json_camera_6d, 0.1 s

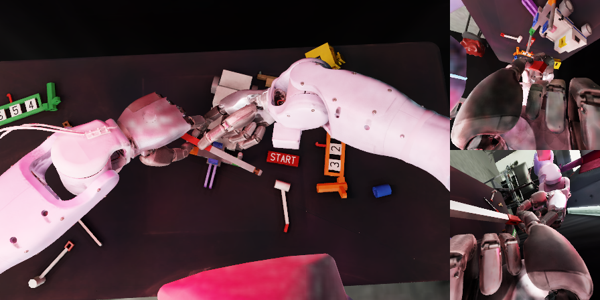R -43 -13 736, -71 70 -6, 21 13 -97, 27, tips -51 -71 199, -47 -105 199, -28 -75 101, -8 -76 93, 11 -84 84. L -58 -19 731, 37 16 91, 44 -90 -2, 11, tips -44 85 191, -43 104 190, -28 79 97, -7 80 91, 12 87 82. Camera 946, 0 -20 -98
{"right": {"position": [-0.043, -0.013, 0.736], "rotation": [0.668, 0.703, 0.244, 0.214, 0.132, -0.968], "gripper": 0.027, "thumb": [-0.051, -0.071, 0.199], "index": [-0.047, -0.105, 0.199], "middle": [-0.028, -0.075, 0.101], "ring": [-0.008, -0.076, 0.093], "little": [0.011, -0.084, 0.084]}, "left": {"position": [-0.058, -0.019, 0.731], "rotation": [-0.815, -0.416, 0.404, 0.445, -0.895, -0.024], "gripper": 0.011, "thumb": [-0.044, 0.085, 0.191], "index": [-0.043, 0.104, 0.190], "middle": [-0.028, 0.079, 0.097], "ring": [-0.007, 0.080, 0.091], "little": [0.012, 0.087, 0.082]}}

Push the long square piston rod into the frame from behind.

{"right": {"position": [-0.039, -0.016, 0.737], "rotation": [0.668, 0.703, 0.244, 0.214, 0.133, -0.968], "gripper": 0.028, "thumb": [-0.051, -0.071, 0.199], "index": [-0.047, -0.105, 0.199], "middle": [-0.028, -0.075, 0.101], "ring": [-0.008, -0.076, 0.093], "little": [0.011, -0.084, 0.084]}, "left": {"position": [-0.059, -0.018, 0.731], "rotation": [-0.814, -0.417, 0.404, 0.445, -0.895, -0.025], "gripper": 0.000, "thumb": [-0.044, 0.085, 0.191], "index": [-0.043, 0.104, 0.190], "middle": [-0.028, 0.079, 0.096], "ring": [-0.007, 0.080, 0.091], "little": [0.012, 0.087, 0.082]}}
